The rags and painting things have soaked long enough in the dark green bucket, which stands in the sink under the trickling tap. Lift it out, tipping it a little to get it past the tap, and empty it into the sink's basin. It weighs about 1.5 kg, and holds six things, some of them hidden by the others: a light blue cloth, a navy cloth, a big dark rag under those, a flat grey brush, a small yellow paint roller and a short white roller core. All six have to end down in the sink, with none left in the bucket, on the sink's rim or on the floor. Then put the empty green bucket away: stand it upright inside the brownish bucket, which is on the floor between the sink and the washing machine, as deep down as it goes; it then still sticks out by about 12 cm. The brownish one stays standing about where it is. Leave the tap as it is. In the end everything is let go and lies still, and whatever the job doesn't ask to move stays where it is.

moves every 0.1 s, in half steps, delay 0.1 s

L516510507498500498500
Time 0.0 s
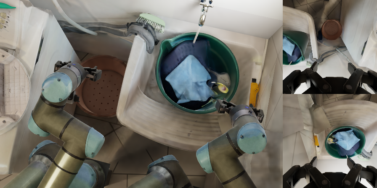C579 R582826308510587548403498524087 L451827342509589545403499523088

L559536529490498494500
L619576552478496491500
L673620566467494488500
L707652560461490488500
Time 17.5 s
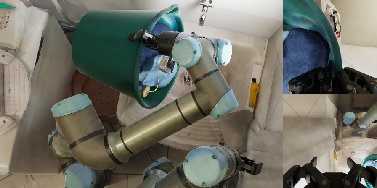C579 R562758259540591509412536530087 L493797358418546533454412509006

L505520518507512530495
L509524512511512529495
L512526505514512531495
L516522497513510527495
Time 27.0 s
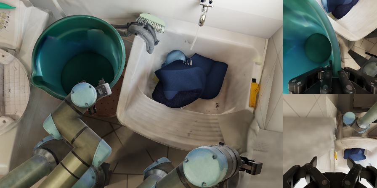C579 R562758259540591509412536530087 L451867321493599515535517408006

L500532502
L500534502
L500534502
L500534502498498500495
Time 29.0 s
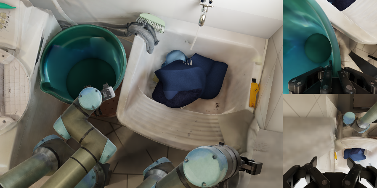C579 R562758259540591509412536530087 L452896323493599515538516409006

L500534502
L500534504500496500495
L500534502
L500532502
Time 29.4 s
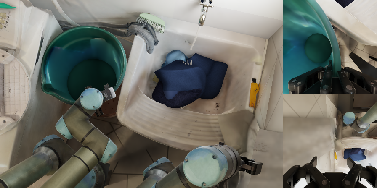C579 R562758259540591509412536530087 L453902324493599515540516410006

L500532502
L500532502500498500495
L498534502
L498534500
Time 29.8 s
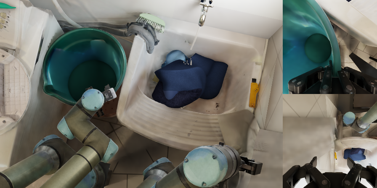C579 R562758259540591509412536530087 L453908324493599515541516410006

L496534500
L496532500
L494532500500502502495
L492532498500504502495
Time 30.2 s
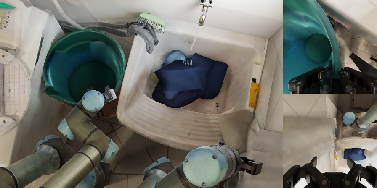C579 R562758259540591509412536530087 L452914324493599515541516410006

L492532498500506502495
L492532498498506500495
L490532498498508500495
L488532497498508500495
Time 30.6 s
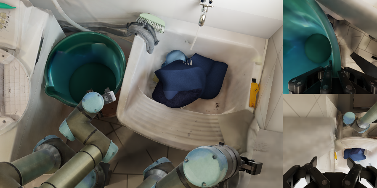C579 R562758259540591509412536530087 L451920324493599515538516409006

L488530497500510500495
L488530497500510500495
L486530499500512498495
L488530499500512498495
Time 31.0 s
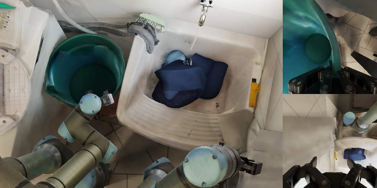C579 R562758259540591509412536530087 L449925323494599515532516407006

L488532499500514498495
L490532498500514500495
L488532501500512500495
L490530502500512500495
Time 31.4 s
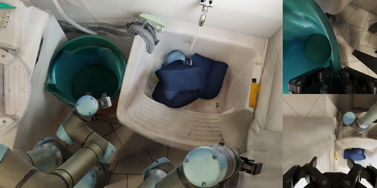C579 R562758259540591509412536530087 L447931323496599515524516404006

L490532502500512500495
L492532502500512500495
L494532502500510500495
L494532504500508500495
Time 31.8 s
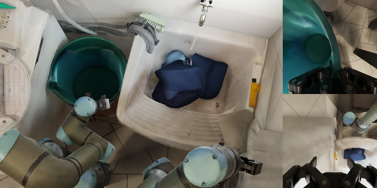C579 R562758259540591509412536530087 L445937324497599516517516403006

L496532504500508502495
L494532504500508502495
L496532504500508502495
L496534504500508500495
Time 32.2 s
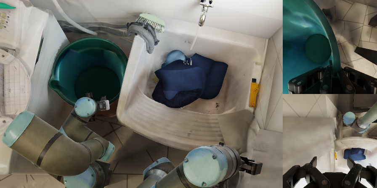C579 R562758259540591509412536530087 L445942325497599516512516402006

L498534504500506500495
L498532504500506500495
L498532504500506500495
L498532506500506500495
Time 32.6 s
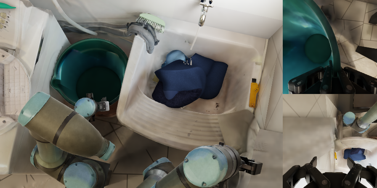C579 R562758259540591509412536530087 L444948326498599516507517402006

L498534506500506500495
L498532506500506502495
L496532506500508502495
L494532508500510502495
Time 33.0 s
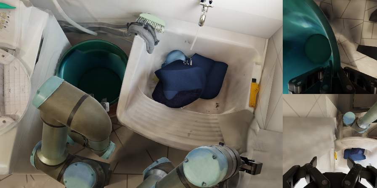C579 R562758259540591509412536530087 L444954326498599516503517401006

L494532508500510500495
L494532506498510500495
L492530506498512500495
L490530508500514500495
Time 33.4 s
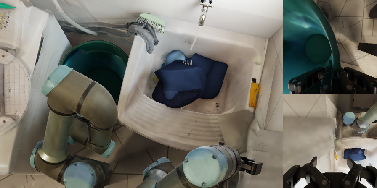C579 R562758259540591509412536530087 L443960328499599516497516401006

L490530508500514500495
L490530508500514500495
L486530511498516500495
L485528513500518500495
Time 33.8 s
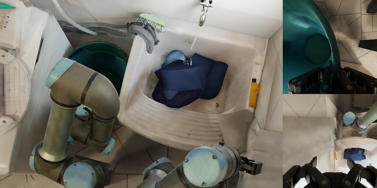C579 R562758259540591509412536530087 L441965329500599516488516402006

L485526513500518500495
L484526511500518502495
L483526513498518500495
L483526515498518500495
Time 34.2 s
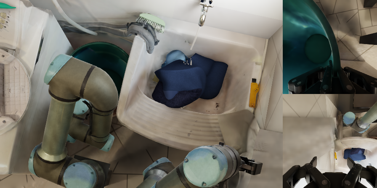C579 R562758259540591509412536530087 L438970331501599515477515404006

L483524515498518500495
L483524513500518500495
L483524513500516500495
L483524515498516500495
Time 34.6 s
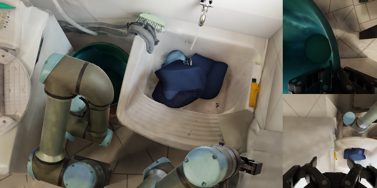C579 R562758259540591509412536530087 L435974334503599515466515407006

L485524515498516500495
L483524515498516498495
L485526513498516498495
L485524517498514498495
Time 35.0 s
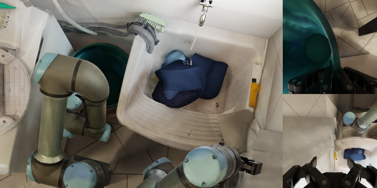C579 R562758259540591509412536530087 L432979336505599513457514411006

L485526515498514500495
L485526515498514500495
L487528513498514500495
L487526513498512498495
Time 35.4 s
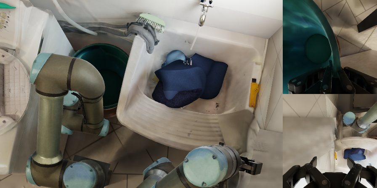C579 R562758259540591509412536530087 L429983339506599512449513415006

L487526513498510498495
L487526513498510498495
L492518508498508498495
L494518506498506498495
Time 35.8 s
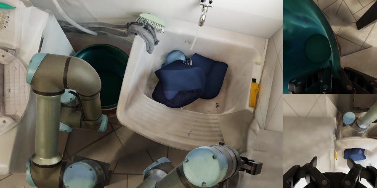C579 R562758259540591509412536530087 L427988342508599510443513419006

L494518506498506498495
L492522508
L492520506498506500495
L494518506
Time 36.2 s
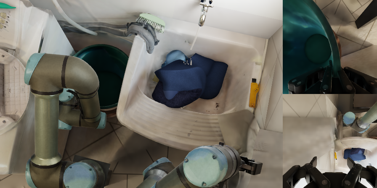C579 R562758259540591509412536530087 L425991343509599509441512421006

L494518506498506498495
L496512504
L496512502
L498510502
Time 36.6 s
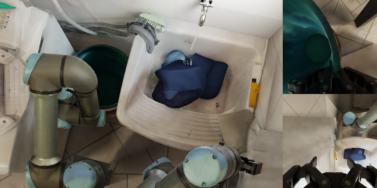C579 R562758259540591509412536530087 L425993344509599508438512422006

L496512502500502500495
L498510504
L496510504
L498510504498502498495
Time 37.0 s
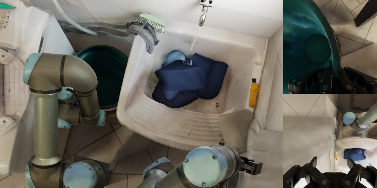C579 R562758259540591509412536530087 L424995344509599508438512423006

L498510502
L498508502
L498508502
L498506502
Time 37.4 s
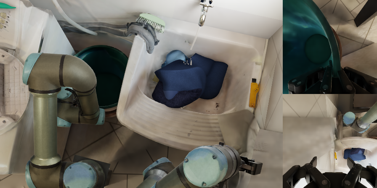C579 R562758259540591509412536530087 L423997345510599507437512423006

L500508500
L498506502500502500495
L498506500
L498506502
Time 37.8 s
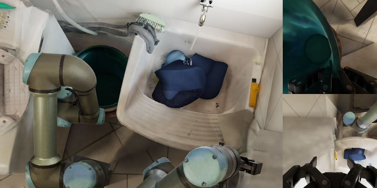C579 R562758259540591509412536530087 L423998345510599507437512423006

L498506500
L498506502500502498495
L498506502
L500508500
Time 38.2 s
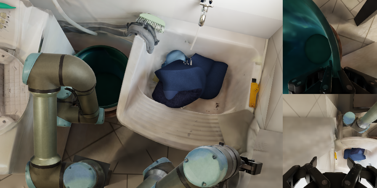C579 R562758259540591509412536530087 L423998346510599507436512424006

L500506500
L500504500
hold
hold
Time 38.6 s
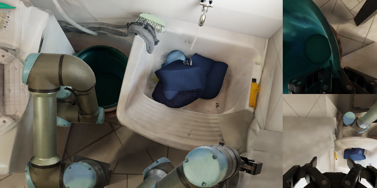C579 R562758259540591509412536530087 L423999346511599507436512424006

hold
hold
L500502500498500500540
L500500500498500500540
L500500500500500500540
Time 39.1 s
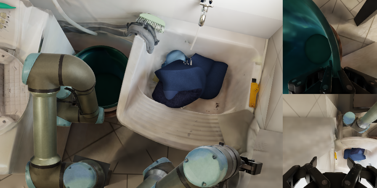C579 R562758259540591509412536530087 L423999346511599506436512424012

L498498500502500500527
L498500498500500500513
hold
hold
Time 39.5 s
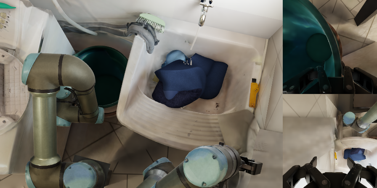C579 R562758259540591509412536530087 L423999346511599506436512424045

L500498504
L500498504
hold
hold
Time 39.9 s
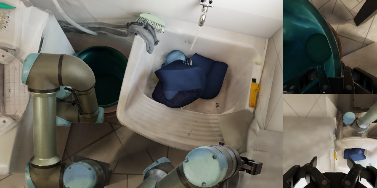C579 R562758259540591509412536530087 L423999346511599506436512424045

hold
L500488500
L498476500
L498468498
L496468498
